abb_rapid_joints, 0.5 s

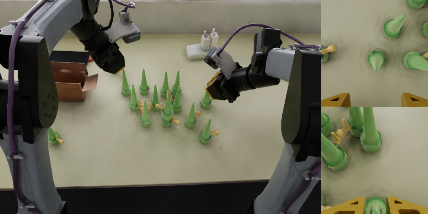R joints -7 105 64 -29 -43 -58, 393 -146 85, 34 64 -69, 87 -50 -3, 11. L joints -7 114 100 -62 18 50, 427 110 141, 20 -34 -92, -86 -51 0, 34. Camera -118 3 705, 58 -2 -81, 0 -100 2
T_ROB_R: MoveAbsJ [-7.3,104.8,64.4,-28.8,-42.5,-58.3], vmax, fine, tool0;
T_ROB_R: g_MoveTo 10.7;
T_ROB_L: MoveAbsJ [-6.8,114.1,99.8,-61.5,18.0,50.5], vmax, fine, tool0;
T_ROB_L: g_MoveTo 33.8;

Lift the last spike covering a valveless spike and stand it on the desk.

T_ROB_R: MoveAbsJ [-8.0,104.0,63.4,-28.0,-43.8,-59.2], vmax, fine, tool0;
T_ROB_R: g_MoveTo 0.0;
T_ROB_L: MoveAbsJ [-6.8,114.4,99.8,-61.5,18.0,50.5], vmax, fine, tool0;
T_ROB_L: g_MoveTo 33.7;
